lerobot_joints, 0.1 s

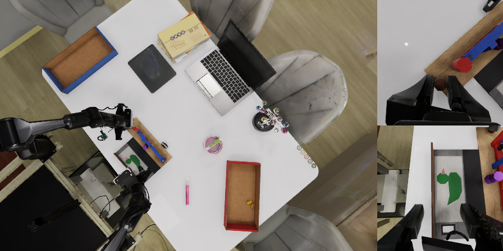R joints 19 96 -52 41 42 -98, 262 -88 51, 0 49 -87, 100 3 2, 56. L joints -22 114 -71 -15 33 30, 388 110 34, 31 -27 -91, -67 -74 -1, 18. Camera 533 -142 1063, 6 7 -100, 77 -64 0
{"right_j1.pos": 18.5, "right_j2.pos": 96.4, "right_j3.pos": -52.0, "right_j4.pos": 41.2, "right_j5.pos": 41.7, "right_j6.pos": -97.8, "right_grip.pos": 62, "left_j1.pos": -22.5, "left_j2.pos": 114.5, "left_j3.pos": -71.2, "left_j4.pos": -15.4, "left_j5.pos": 32.8, "left_j6.pos": 30.2, "left_grip.pos": 20}

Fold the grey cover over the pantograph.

{"right_j1.pos": 18.7, "right_j2.pos": 97.5, "right_j3.pos": -52.3, "right_j4.pos": 41.0, "right_j5.pos": 43.1, "right_j6.pos": -97.3, "right_grip.pos": 63, "left_j1.pos": -22.5, "left_j2.pos": 114.5, "left_j3.pos": -71.2, "left_j4.pos": -15.4, "left_j5.pos": 32.8, "left_j6.pos": 30.2, "left_grip.pos": 4}
